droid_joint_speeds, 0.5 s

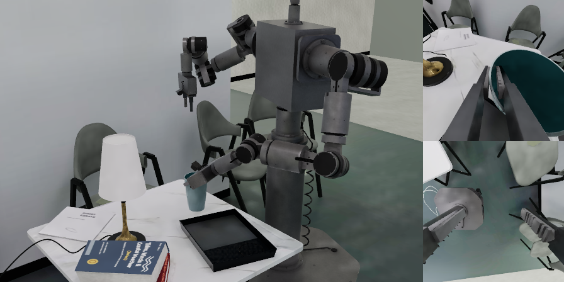R joints 144 -53 42 116 72 -117 -116, 292 -436 270, -3 1 -100, 1 -100 -1, 78. L joints -104 -72 144 -95 -28 34 3, 482 164 170, 45 -68 -57, -80 -59 7, 9. Camera 941 1681 905, -32 -88 -34, -94 34 0

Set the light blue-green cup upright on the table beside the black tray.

[0.00, 0.00, 0.00, 0.00, 0.00, 0.00, 0.00, 0.01, -0.45, -0.73, 0.03, 1.18, -0.09, -0.30, 0.16, 1.00]
